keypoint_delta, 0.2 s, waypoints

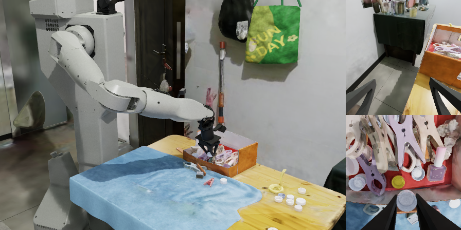R 175 804 1687, 18 97 17, 67 0 -74, 30. L 104 734 2049, 89 32 -31, -33 1 -94, 89. Camera 889, 0 34 94, 100 0 0

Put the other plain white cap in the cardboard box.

R514514506508500489490500509 L499499498502500504499500496
